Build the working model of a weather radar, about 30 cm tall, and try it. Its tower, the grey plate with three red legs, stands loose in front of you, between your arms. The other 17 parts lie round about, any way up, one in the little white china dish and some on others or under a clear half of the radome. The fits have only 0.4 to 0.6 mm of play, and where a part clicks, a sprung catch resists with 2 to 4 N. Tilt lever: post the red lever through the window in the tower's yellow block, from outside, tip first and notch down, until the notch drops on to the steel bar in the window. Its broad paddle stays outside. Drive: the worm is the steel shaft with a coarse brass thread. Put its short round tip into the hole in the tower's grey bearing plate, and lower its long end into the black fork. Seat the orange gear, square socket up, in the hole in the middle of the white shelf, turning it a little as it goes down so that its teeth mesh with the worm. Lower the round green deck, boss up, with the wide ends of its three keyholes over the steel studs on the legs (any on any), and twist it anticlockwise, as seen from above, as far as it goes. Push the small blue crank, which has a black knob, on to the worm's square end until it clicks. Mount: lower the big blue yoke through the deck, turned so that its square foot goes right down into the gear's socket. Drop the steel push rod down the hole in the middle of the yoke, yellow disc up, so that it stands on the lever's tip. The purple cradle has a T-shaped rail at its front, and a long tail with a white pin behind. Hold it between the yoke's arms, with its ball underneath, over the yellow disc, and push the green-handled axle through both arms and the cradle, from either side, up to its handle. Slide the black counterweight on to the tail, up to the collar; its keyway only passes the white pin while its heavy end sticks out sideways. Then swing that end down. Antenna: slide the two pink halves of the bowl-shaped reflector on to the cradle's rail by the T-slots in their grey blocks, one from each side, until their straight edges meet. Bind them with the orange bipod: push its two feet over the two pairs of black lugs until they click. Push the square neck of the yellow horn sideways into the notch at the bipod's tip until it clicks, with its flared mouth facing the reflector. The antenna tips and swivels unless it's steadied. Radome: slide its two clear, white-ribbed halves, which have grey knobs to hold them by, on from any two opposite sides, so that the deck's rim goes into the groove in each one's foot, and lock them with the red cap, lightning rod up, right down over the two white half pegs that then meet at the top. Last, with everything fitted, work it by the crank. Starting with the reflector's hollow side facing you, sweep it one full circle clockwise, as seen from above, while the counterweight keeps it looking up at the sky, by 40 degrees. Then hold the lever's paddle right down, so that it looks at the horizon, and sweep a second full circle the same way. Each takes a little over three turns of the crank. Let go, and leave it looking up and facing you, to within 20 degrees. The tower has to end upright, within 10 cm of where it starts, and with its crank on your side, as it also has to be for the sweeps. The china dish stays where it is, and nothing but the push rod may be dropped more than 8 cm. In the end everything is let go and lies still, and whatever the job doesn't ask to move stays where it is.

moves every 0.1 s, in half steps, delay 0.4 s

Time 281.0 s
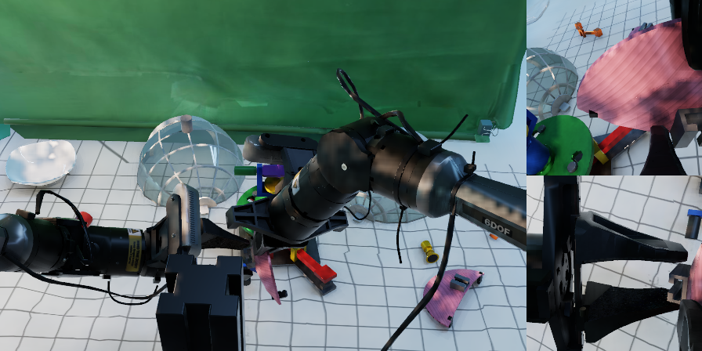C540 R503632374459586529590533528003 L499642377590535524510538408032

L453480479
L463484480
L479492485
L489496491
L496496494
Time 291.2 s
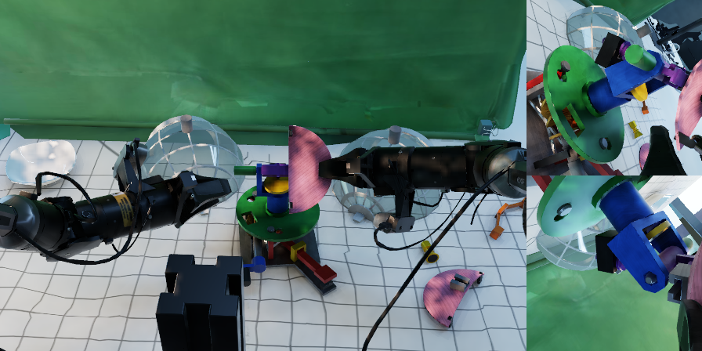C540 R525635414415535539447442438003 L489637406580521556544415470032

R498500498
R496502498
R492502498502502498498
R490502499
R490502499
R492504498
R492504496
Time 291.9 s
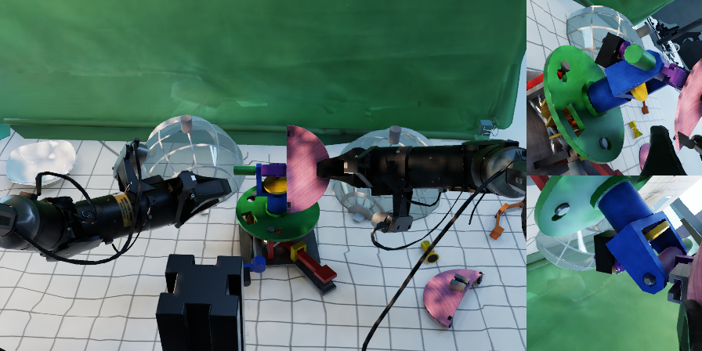C540 R524635414416536540446443438003 L489637406580521556544415470032

R490502497498502500498
R490502497
R490504499498502498498
R492504498
R492502498
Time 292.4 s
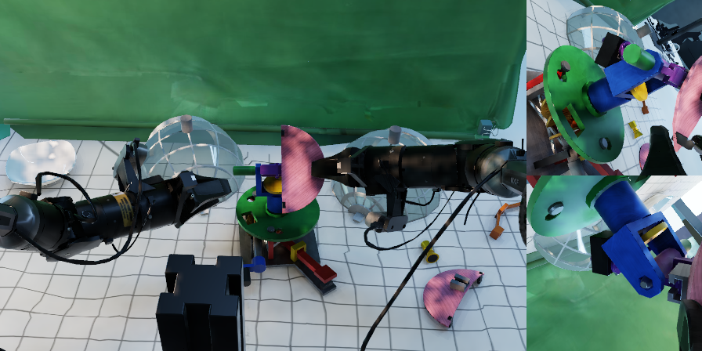C540 R522635414416537540445444438003 L489637406580521556544415470032

R496502498
R498504498
R498504498
hold
R498504498
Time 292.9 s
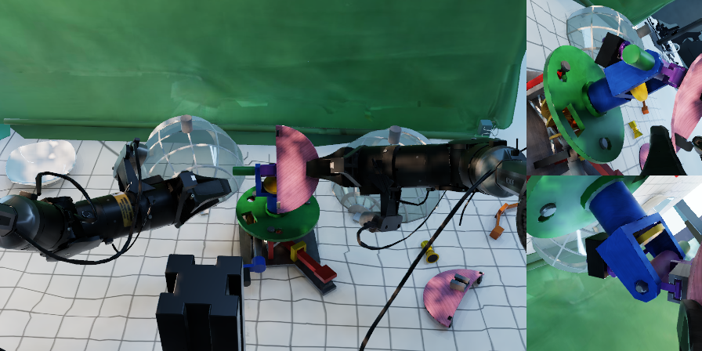C540 R520635414417537541445444438003 L489637406580521556544415470032

hold
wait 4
R500502498500500500514
R500502498500500500514
R500502500500500500510
R504502502
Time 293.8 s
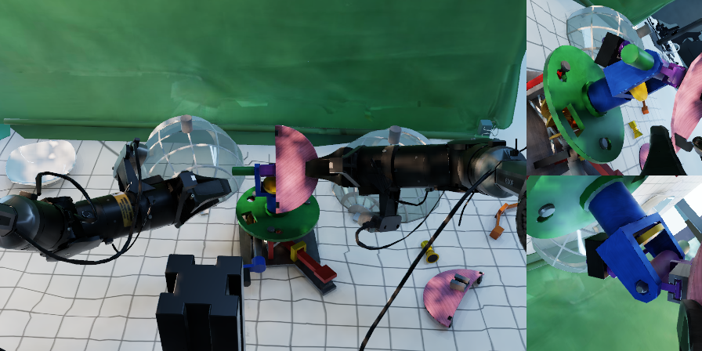C540 R520635414417537541444444439003 L489637406580521556544415470032

R504502502
R504502502
R510500499
R516498497
R531490488
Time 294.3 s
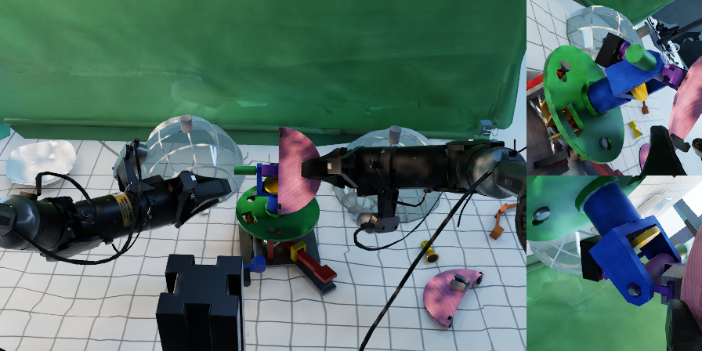C540 R520635414417537541445443439016 L489637406580521556544415470032

R545482482
R553478473
R554478467
R546482469
R539488474
R523494483
R511498489
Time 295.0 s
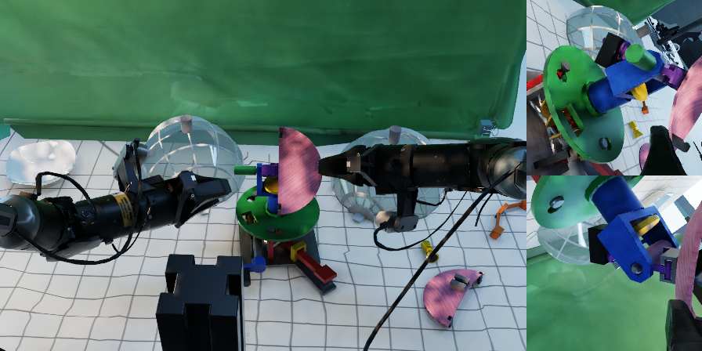C540 R527632412417537542444444439016 L489637406580521556544415470032

R504500494
R504502494
R504502496
R504502496
R502502496
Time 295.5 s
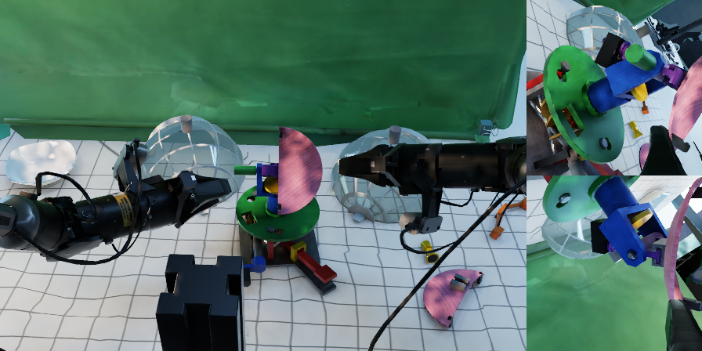C540 R532629408417536542445444438016 L489637406580521556544415470032

hold
hold
hold
hold
R498506494504496492505
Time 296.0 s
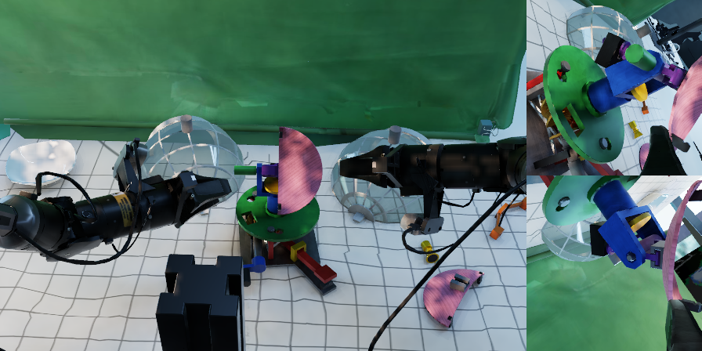C540 R532630408417537541445444438016 L489637406580521556544415470032

R493510486507490486505
R493526474515478473507
R492538466520468461505
R500552456527454448507
R503558452533444442505
R515556453537438440507
R524554455537436440505
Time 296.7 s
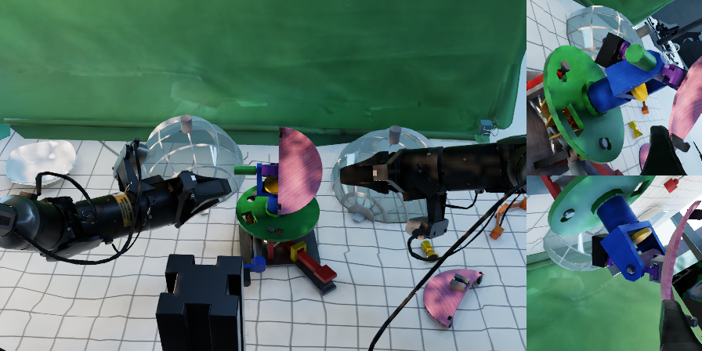C540 R533633404418545535444452432025 L489637406580521556544415470032

R534550460535434440507
R542546464535432440505
R551542471533430440507
R559538477531430440505
R567530484529428440500
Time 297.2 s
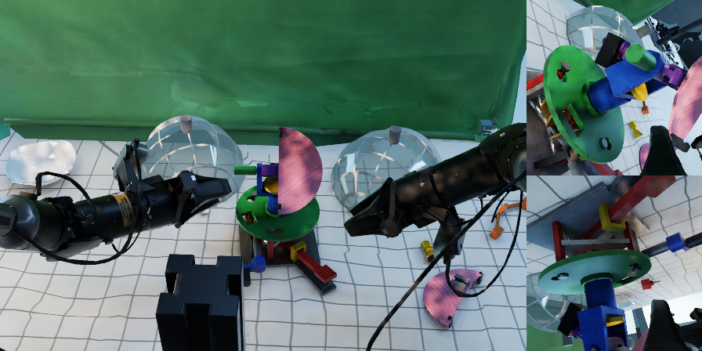C540 R536645394429569517463484409035 L489637406580521556544415470032

R572524490527426442500
R578514498525426443500
R580508504523426443500
R585496511521424441500
R587490515519424439500
